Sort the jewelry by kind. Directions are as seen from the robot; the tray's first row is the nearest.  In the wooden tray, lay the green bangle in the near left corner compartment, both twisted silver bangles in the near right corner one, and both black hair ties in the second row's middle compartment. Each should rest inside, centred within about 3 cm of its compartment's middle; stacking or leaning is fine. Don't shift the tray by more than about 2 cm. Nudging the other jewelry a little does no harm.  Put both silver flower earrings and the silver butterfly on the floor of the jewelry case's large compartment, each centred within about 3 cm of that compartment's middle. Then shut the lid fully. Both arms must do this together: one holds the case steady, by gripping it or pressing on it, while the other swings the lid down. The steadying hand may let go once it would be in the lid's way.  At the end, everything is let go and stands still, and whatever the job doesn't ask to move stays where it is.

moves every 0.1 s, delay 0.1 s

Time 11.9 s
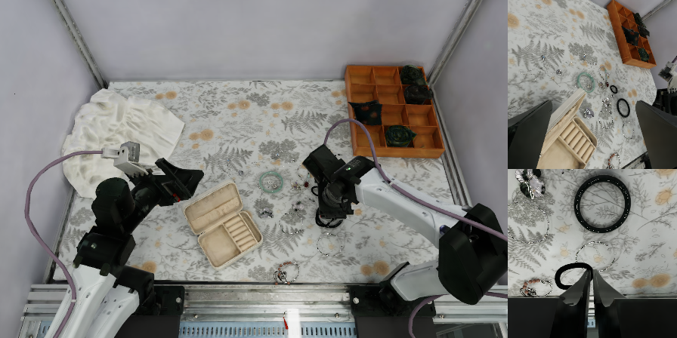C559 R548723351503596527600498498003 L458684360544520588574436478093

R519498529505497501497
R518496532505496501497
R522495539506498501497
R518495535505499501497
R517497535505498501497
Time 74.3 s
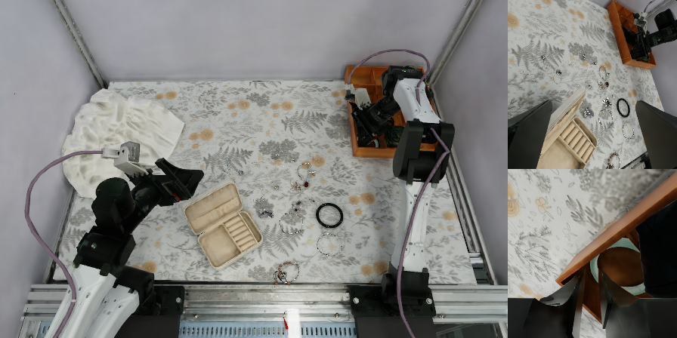C559 R576737415456590502570533563016 L458684360544520588574436478093

R500485501
R500472501
R499456497
R499449490
R490465472496504499500
R481478460494509497500
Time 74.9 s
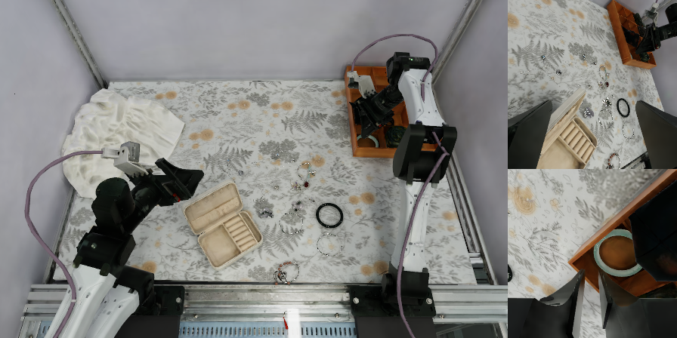C559 R577725417456590506570530565016 L458684360544520588574436478093

R477487456495512496500
R472486469502515494500
R469491481507517493500
R469500480506519493500
R477503488505517494500
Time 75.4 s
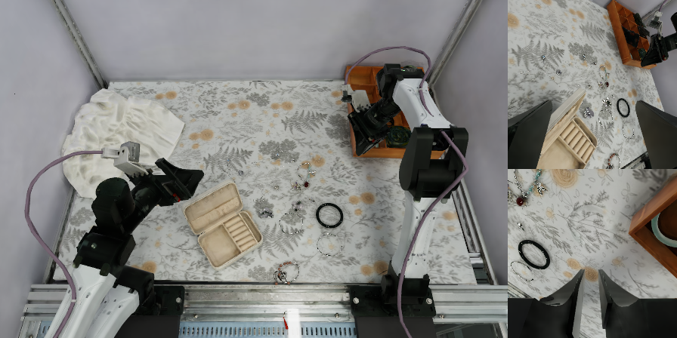C559 R568722397462592501578532553016 L458684360544520588574436478093

R478504488505518494500
R478503487506519494500
R474505478505520493500
R477500484505517494500
R476499487506518494500
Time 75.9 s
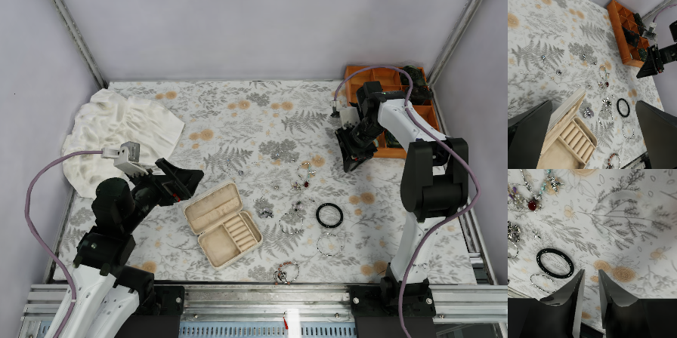C559 R559725386471596506588524540016 L458684360544520588574436478093

R476502485506519494500
R474507476504521494500
R477504481504517495500
R477503483505519495504
R477504483505520495500
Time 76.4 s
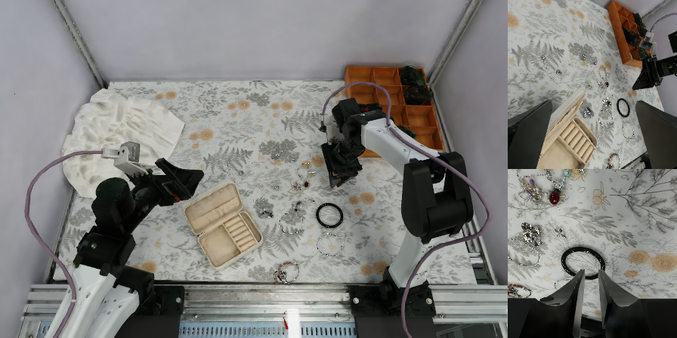C559 R550727375480597511595516527016 L458684360544520588574436478093

R475507475504522494500
R478504480504518495500
R478504481504520495500
R479504482505521495500
R479506478504521494500
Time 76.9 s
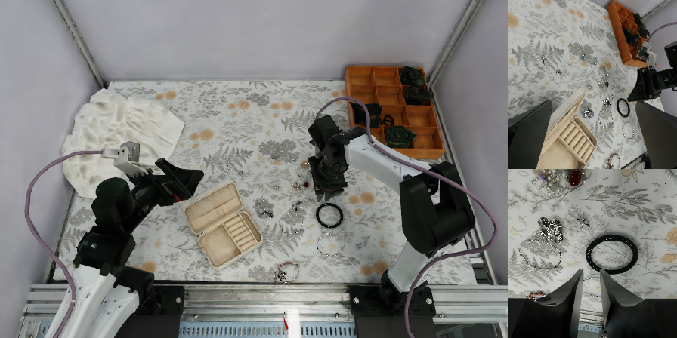C559 R541729365490599514599509512019 L458684360544520588574436478093

R479506478504519495500
R484504484504518496500
R490504488504517496500
R493503490504515496500
R495503491503512496500
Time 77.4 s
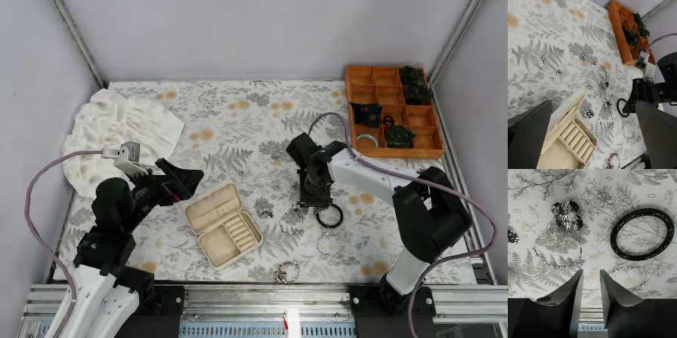C559 R533731357498599516600503497019 L458684360544520588574436478093

R497503491503510496500
R499503492502509496500
R500504491502508496500
R501504491501508496500
R501504491501508496500
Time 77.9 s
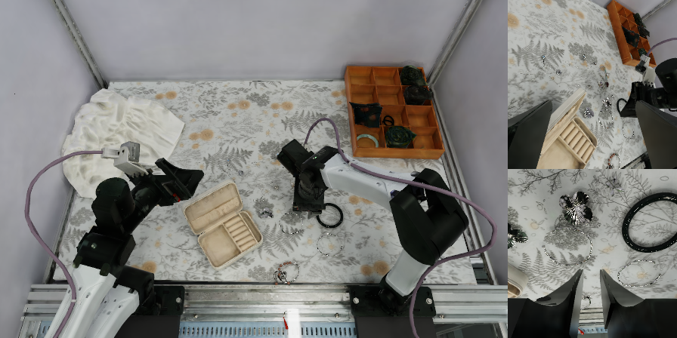C559 R530731354500598518599502489019 L458684360544520588574436478093

R503504493501506496500
R505504495501505496500
R506504496501504496500
R507504497501504496500
R507504497501503496500
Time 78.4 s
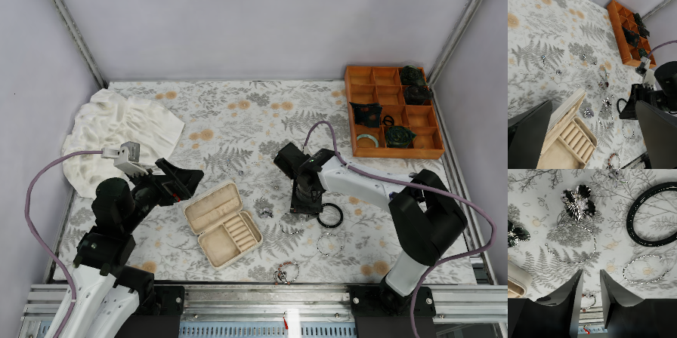C559 R528732353501598518599502486019 L458684360544520588574436478093

R507504497501503496500
R506503497500502497500
R504501498
R502500500
hold
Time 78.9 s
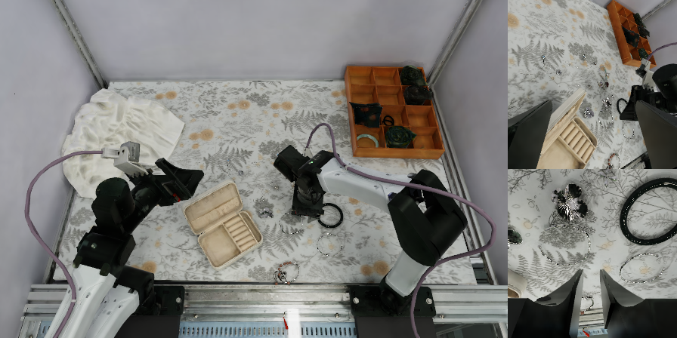C559 R530733352505598518599499483019 L458684360544520588574436478093

hold
hold
R500509500
R499516500
R499520500
R495520505
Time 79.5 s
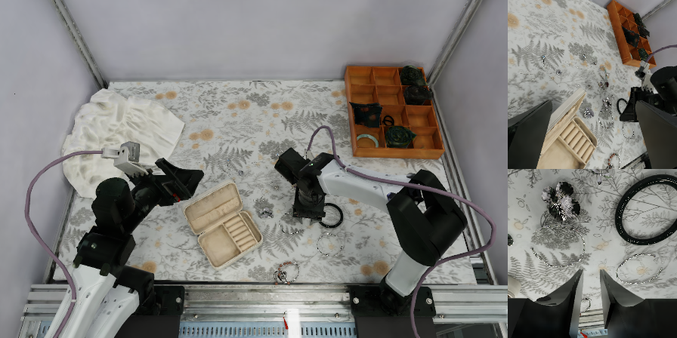C559 R531735351506598517599497483019 L458684360544520588574436478093

R493519507
R494519507
R494514506
R495513505
R495513505
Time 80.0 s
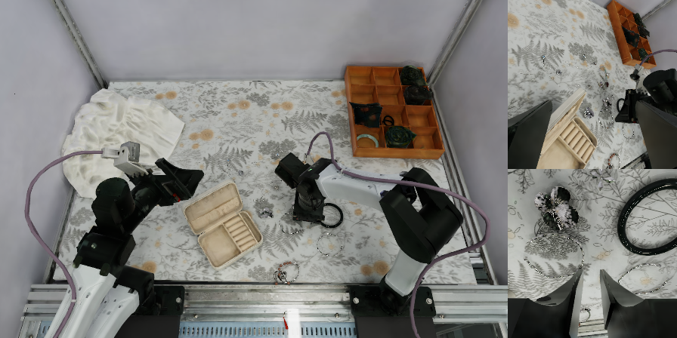C559 R531739351506598518599497483019 L458684360544520588574436478093

R496513504
R496514504
R495514504
R496512504
R496510504
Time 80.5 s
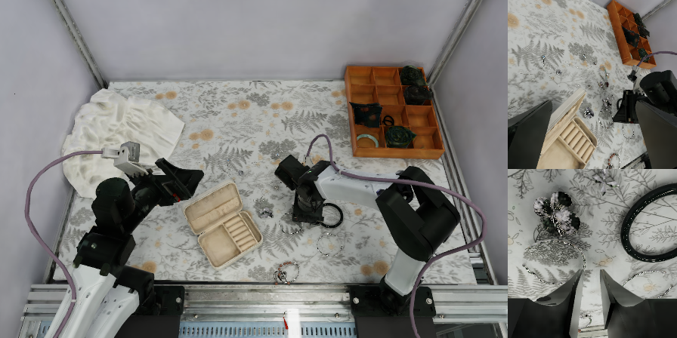C559 R531742351505598518599498483019 L458684360544520588574436478093

R496508504
R496507504
R496507503
R497507503
R497506502
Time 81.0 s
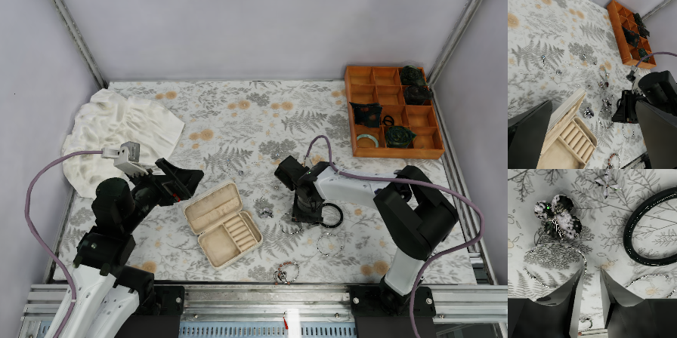C559 R531743352505598518599498483019 L458684360544520588574436478093

R498503502
R498502502
R498502502
R498502502
R498502502
R498502502
R498502502
R498502502
R498502502
R498502502
R498502502501500500480
R498502502501499500480
R499502501500500500488
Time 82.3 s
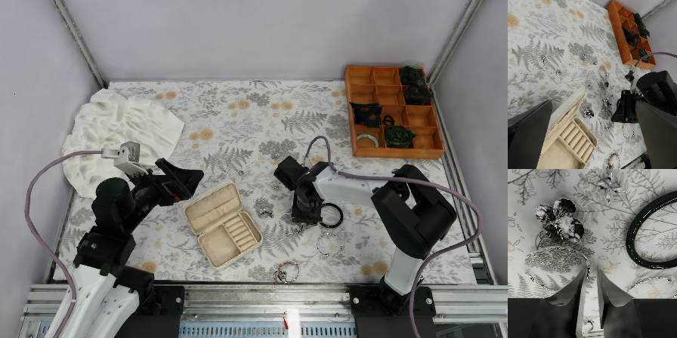C559 R530743352505598519599498483008 L458684360544520588574436478093

R498502500
R498502500
R498502500
R498491500
R498479500
R500467501
R500455503
R507451509
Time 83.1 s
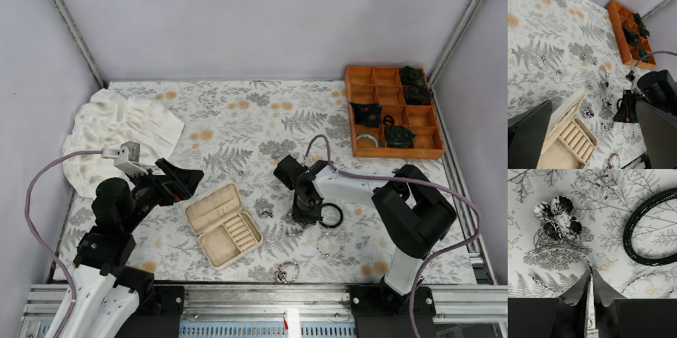C559 R531741352506598517599497483003 L458684360544520588574436478093

R515450513
R516463510
R512474505
R504482500500497501497
R500484499501496501497
